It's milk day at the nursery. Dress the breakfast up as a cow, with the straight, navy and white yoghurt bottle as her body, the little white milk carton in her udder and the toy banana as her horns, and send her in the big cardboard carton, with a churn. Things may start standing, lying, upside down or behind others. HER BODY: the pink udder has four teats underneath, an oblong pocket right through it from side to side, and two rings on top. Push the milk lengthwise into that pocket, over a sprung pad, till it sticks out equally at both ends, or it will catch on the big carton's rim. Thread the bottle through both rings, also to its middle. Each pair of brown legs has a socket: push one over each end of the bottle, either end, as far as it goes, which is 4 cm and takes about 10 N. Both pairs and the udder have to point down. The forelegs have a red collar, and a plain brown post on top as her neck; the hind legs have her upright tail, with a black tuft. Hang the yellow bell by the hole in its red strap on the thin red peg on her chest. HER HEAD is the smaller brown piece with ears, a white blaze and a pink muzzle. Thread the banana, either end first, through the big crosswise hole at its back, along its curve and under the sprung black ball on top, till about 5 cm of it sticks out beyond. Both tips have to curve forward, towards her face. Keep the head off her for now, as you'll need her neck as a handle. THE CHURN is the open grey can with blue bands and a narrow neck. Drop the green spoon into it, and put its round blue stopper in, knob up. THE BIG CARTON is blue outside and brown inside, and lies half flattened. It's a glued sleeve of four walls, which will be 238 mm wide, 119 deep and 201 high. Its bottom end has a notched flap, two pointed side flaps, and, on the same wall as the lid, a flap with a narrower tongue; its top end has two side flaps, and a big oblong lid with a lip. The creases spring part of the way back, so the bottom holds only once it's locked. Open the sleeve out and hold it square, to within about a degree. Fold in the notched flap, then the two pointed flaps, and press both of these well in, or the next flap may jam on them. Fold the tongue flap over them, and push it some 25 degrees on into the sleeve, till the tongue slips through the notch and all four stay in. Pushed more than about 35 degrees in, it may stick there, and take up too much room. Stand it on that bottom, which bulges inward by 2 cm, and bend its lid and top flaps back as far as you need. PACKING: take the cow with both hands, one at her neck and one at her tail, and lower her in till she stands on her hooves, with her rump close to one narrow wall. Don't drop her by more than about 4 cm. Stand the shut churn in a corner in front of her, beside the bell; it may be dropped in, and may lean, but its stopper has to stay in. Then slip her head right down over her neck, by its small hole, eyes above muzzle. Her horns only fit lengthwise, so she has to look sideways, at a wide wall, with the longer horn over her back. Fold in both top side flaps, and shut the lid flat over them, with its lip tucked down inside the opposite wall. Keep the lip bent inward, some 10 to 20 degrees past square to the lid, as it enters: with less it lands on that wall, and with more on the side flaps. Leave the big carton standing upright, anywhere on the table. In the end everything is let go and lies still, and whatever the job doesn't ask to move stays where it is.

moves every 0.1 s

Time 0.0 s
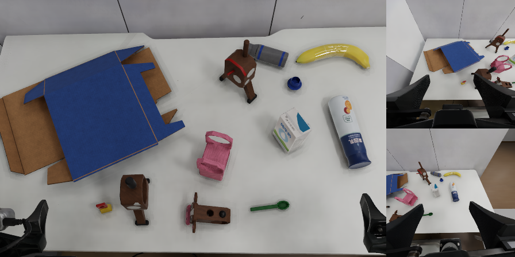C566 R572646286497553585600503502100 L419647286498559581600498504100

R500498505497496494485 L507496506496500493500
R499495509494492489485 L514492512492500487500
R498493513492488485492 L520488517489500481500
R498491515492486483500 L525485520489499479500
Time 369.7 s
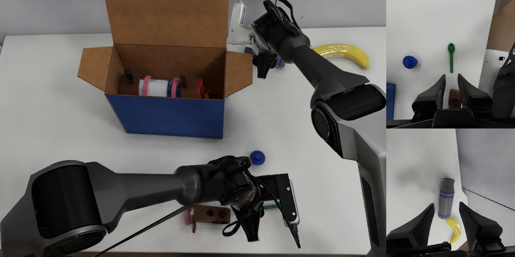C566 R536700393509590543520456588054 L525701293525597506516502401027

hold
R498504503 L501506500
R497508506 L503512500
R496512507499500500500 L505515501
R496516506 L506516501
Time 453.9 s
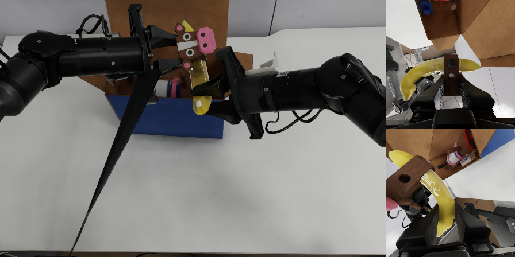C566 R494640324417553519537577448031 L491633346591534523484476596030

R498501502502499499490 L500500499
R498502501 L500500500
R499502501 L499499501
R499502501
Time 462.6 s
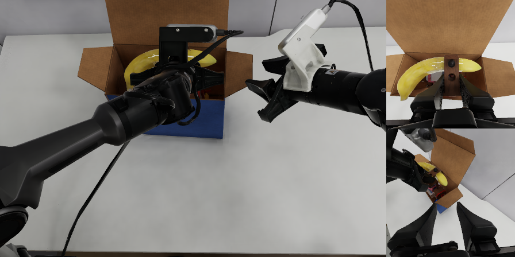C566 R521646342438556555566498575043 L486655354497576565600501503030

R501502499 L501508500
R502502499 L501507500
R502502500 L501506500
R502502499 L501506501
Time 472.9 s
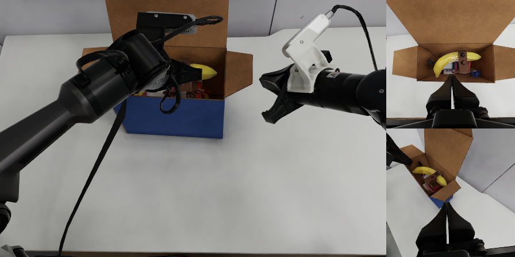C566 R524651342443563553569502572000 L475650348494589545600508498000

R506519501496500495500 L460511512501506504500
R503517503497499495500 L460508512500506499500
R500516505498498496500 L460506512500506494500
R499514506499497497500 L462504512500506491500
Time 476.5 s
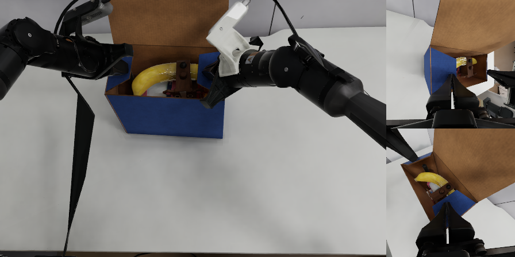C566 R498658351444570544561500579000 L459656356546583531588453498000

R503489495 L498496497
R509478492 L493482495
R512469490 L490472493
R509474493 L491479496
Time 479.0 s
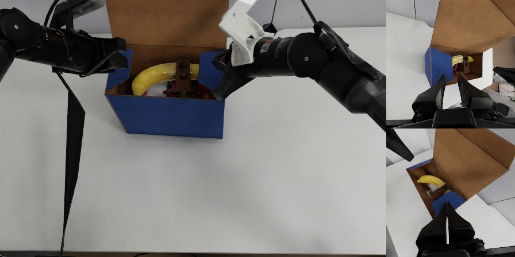C566 R504647352443569546560497580000 L457649354545584531589454496028

R521482530506496504500 L506490506511511506500
R520485530505496504500 L508489506511512507500
R519487528504496503500 L508490506511512507500
R518487529505495503500 L508489507512512507500
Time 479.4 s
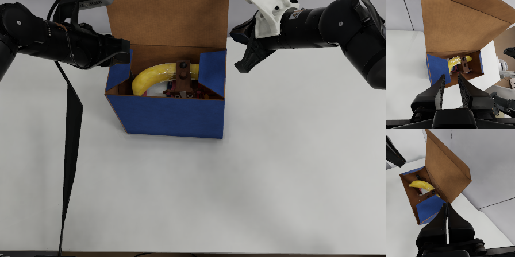C566 R511641361440564548558494581000 L459646355543584533590460482029

R518487530505494503500 L508490507512513507500
R517489529505494504500 L508490507512512507500
R512495533506492504500 L509489508513514507500
R507501537507489505500 L510488509514515508500
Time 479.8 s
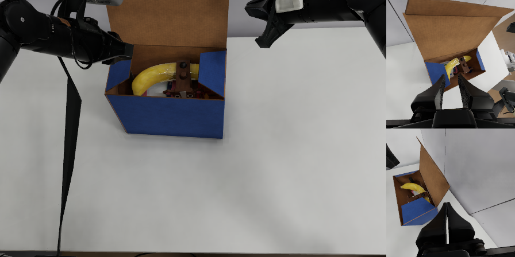C566 R518636373434557549553489584000 L462642356542583537589471464029

R502504528505491504500 L508490508511512506500
R494514524505489504500 L509491508512512507500
R485521522505487504500 L510490509513514508500
R486518516504490503500 L512489510515517510500
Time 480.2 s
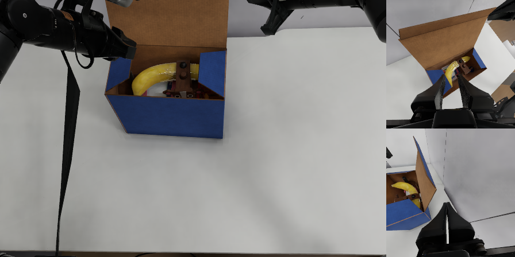C566 R517640383427552545544484589000 L464638358542581541584483448029

R490512507502494502500 L512487510516518510500
R495503502 L513488510516518510500
R496499501 L513488510516518510500
R497500501 L513488511516518510500
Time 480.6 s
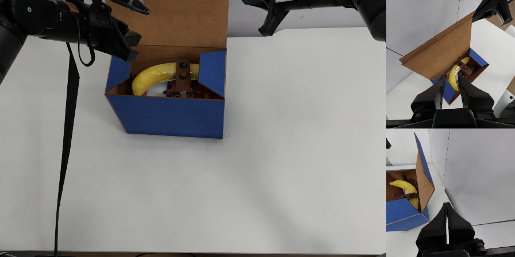C566 R516642384426551544541483590000 L468633359542578546572501431029

R497501500 L512488511516517510500
R497501500 L512487511516517510500
R497502500 L513487510516518510500
R497502500 L513487510516518510500
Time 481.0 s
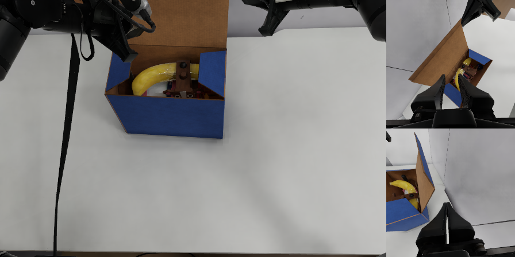C566 R516642384426551544541483590000 L471629361544575550556520420029

R497502500 L513488510516518510500
R497502500 L514489511516517510500
R497502500 L514489512516517511500
R498502500 L514491514515516511500
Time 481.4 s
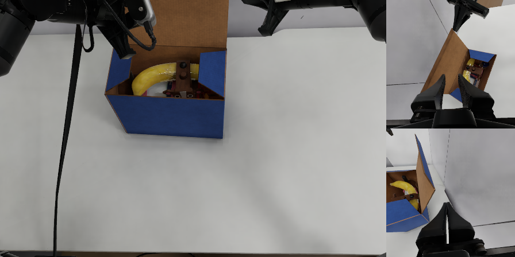C566 R516642384425550544541483590000 L475625363546571553536539416029

R498502500 L514492515515515512500
L514495516514513512500
L514497516513512512500
L511499512510509508500
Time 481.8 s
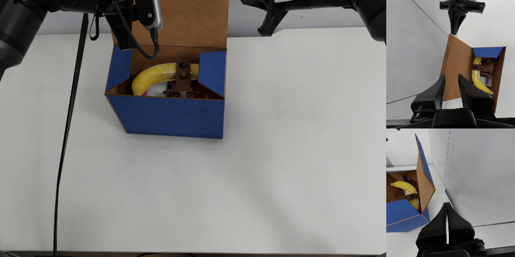C566 R516642384425550543541484590000 L478624367545570556518554418029

L510498511509508507500
L510498511508507506500
L511497511508507506500
L509499509506505504500
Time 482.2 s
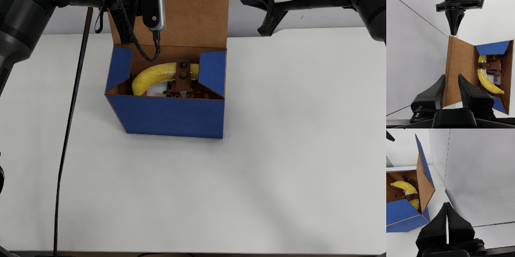C566 R515642384425550543541484590000 L480623370544568558508561421029

L508499508506504504500
L509499508506505505500
L510498509507506505500
L509498509507506505500
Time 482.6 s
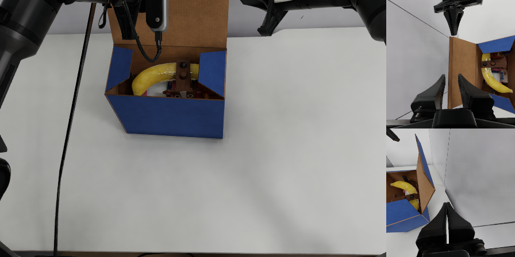C566 R515642384425550543541484590000 L481623371544568559501566425029

L507500506505504503500
L506500504503502502500
L506500503
L506501503
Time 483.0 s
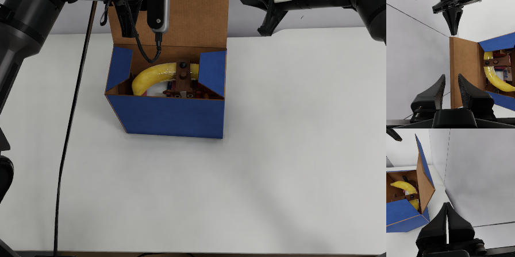C566 R515642384425550543541484590000 L481623372543567560497568427029

L505501502
L505501502
L505501502
L505501502
L505502502
L505502502
L505502502
L505502502
L505502502
L505501501
L504500501
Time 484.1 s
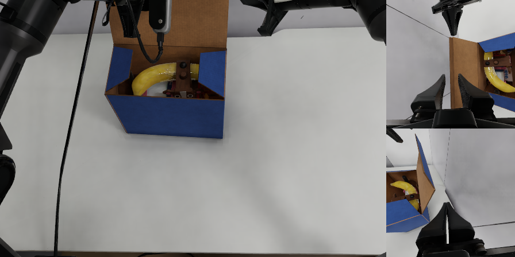C566 R515642384425550543541484590000 L482623372543567560497568427029

L502500501
L502500501
L502500502
hold
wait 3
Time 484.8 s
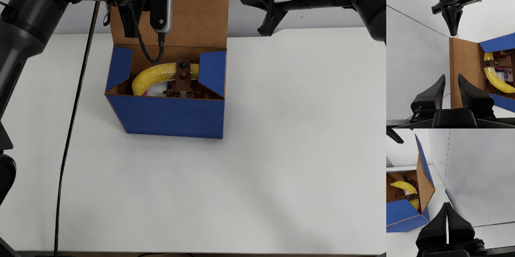C566 R515642384425550543541484590000 L482623373543567560497568427029

hold
hold
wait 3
L501502502
L503505504
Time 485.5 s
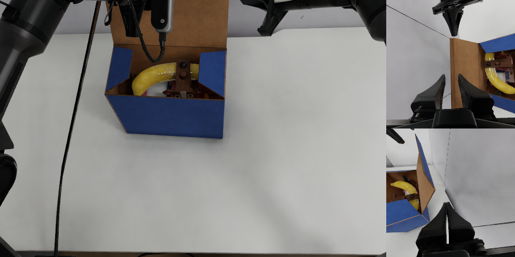C566 R515642384425550543541484590000 L483623373544567561497568427029

L504507506
L505508507
L505508507
L504508507
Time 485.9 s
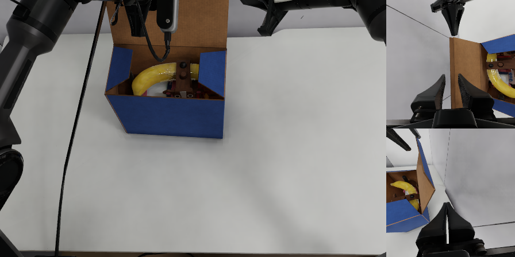C566 R515642384425550543541484590000 L484626375544567560497568427029

L504507507
L504507507
L503504504501500499480
L502502502501500499480
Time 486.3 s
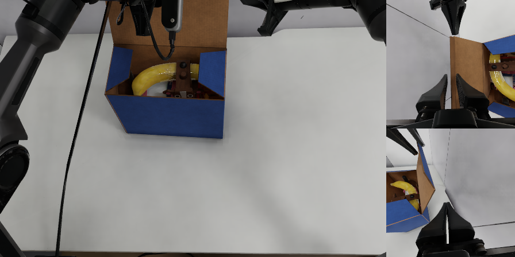C566 R515642384425550543541484590000 L486628378544566561497569427015

L501501500500500500490
L500502498
L500502498
L500502498
L500505494499500500492
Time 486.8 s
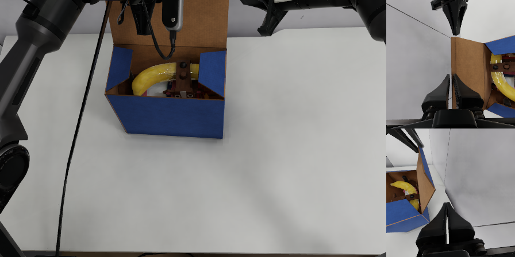C566 R515642384425550543541484590000 L486628378544566561498569428007

L499507491499500500492
L499513502502500500500
L498520513504499500500
L499526519505499501500
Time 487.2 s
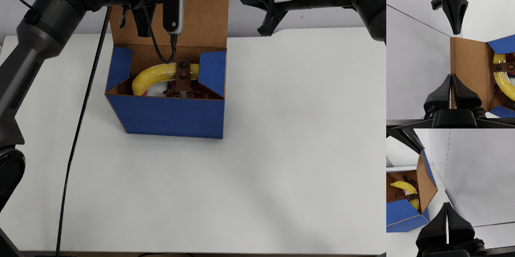C566 R515642384425550543541484590000 L486629378544563564498572431005

L499531521504500501496
L499536520504500501496
L499539518504500501496
L500542516503500501496
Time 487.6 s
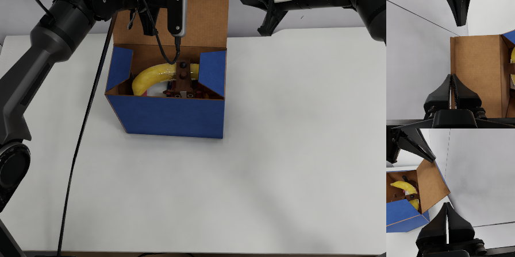C566 R515642384425550543541484590000 L487635386544555571499580440005

L500546514502501501496
L500549511502501501496
L500551508502501502496
L500542503
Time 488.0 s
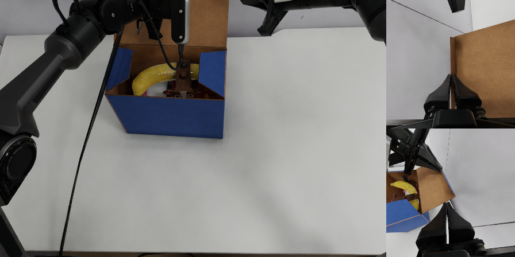C566 R515642384425550543541484590000 L487643391545547576499585447005

L500533498496501502496
L500518486488501502496
L501505476482502503496
L501510468483502503496
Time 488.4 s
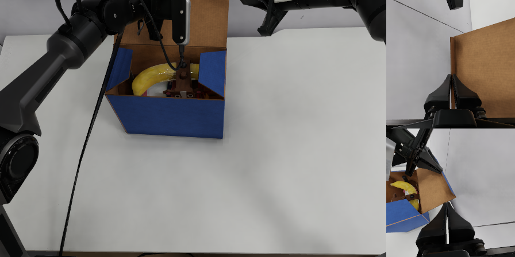C566 R515642384425550543541484590000 L487643391544550574499583445004

L500518460487503504497
L500521459489503504514
L499524460488503504507
L498527459486502505510
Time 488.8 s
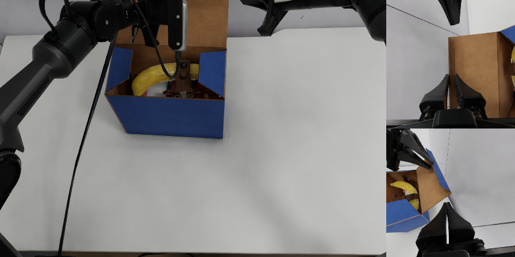C566 R515642384425550543541484590000 L486637382545550574499583444013

L497526459486502505500
R489500501 L497528458485501505500
R478500501 L496527457484501505500
R471500502 L495528457484501505500
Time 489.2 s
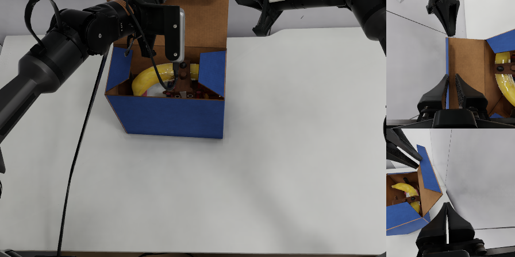C566 R511642383424550542540485590000 L486634374545552573500581442017

R471500503 L495530457483501506500
R481496490500502499500 L495532459484501506500
R491491477500504499500 L494533461484501506500
R497489474501504499500 L494533467485501506500
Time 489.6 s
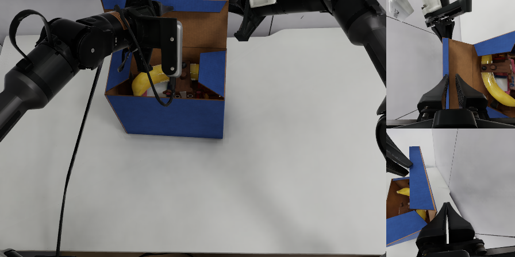C566 R505642379425551542541487590000 L485633365545556570499578438017

R499489470502504499500 L494534468485501505500
R497491464502504498500 L494534467486500505500
R495494462500504496500 L494536466486500505500
R492495462498503493500 L494536467487500504500
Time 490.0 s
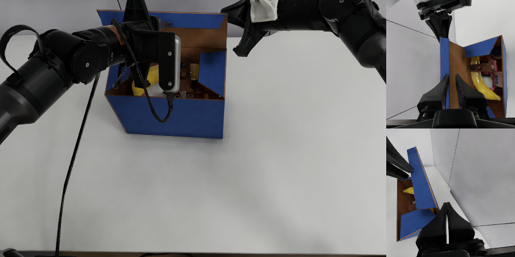C566 R506639370429553547547485587000 L484635356545560566499574433017

R491497464496503492500 L494537470487500504500
R492501464495503491500 L494536472488500504500
R492505467493504492500 L494536476489499504500
R494509472491505492500 L494533479490499503500
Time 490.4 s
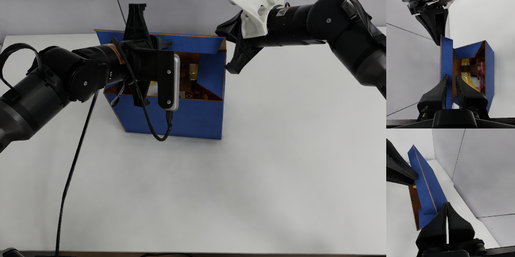C566 R504639360436562546550487586000 L484639349545564563499570429017

R495508479492504494500 L494530484491499504500
R496508482493503495500 L495528488493500503500
R498508484494502495500 L495526489493500503500
R498507484494502495500 L496525490494500503500
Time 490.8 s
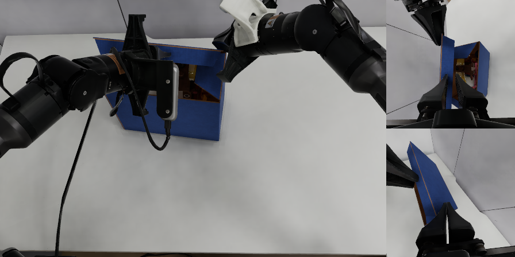C566 R503641356441567545553491584000 L484641346545565561499569427017

R498506486495501496500 L497523492494499502500
R498507487496501497500 L497522493495499501500
R498506488496501497500 L498520494495499501500
R498507488496501497500 L498519494496499501500
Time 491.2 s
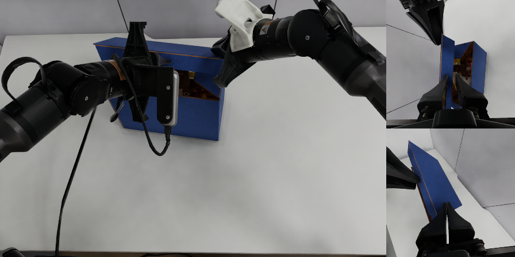C566 R502643354444571542556494583000 L483645344544567559498567426017

R499507490497501497500 L498517494496499501500
R499505492498500497500 L498515496496499501500
R500503494 L498512497497500501500
R500503495 L498512498
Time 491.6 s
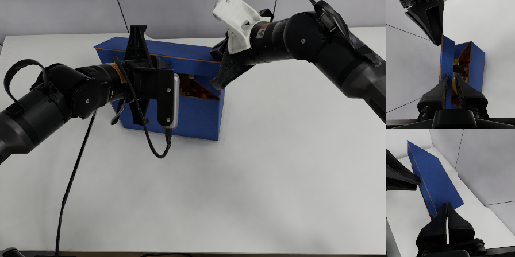C566 R502644353446573542557495582000 L483646344544568559498566425017

R500503495 L498512498
R500503495 L498512498
R500503495 L497512498
R500503495 L497512498
R500503495 L498512498
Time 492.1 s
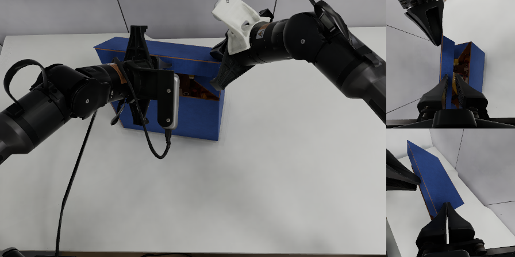C566 R502644352446573542557495582000 L483646343544568559498566425017

R500502495 L498512499
R501502496 L497512499
R501502497 L498511499
R501502498 L498511499
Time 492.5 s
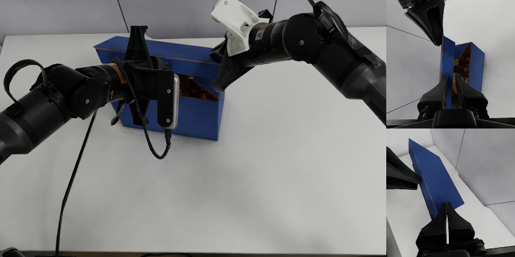C566 R502644352446574541556494583000 L483646343544568559498566425017

R501502498 L497512499
R501502498 L497512499
R501502498 L497512499
R501502498 L498511499
R501502498 L498512499
R501502499 L497512499
L497511499
L497511499
L497512499
R499502507497502501500 L498511499
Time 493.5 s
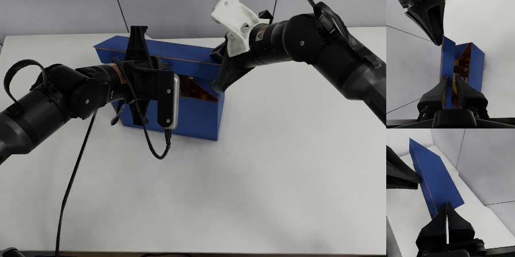C566 R502644351446574541556495583000 L483646343544568559498566425017

R497502515494504502500 L498511499
R492506528489509504500 L498511499
R489510538485513506500 L497511499
R490510537486514507500 L497511499
